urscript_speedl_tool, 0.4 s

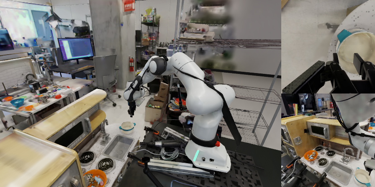R -79 748 1142, 0 100 0, -34 0 -94, 33. Camera 894, 0 42 91, 100 0 0

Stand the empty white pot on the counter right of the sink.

speedl(in_tool([0.001, -0.002, 0.000, 0.00, 0.00, 0.00]), a=5)
rq_move(160)
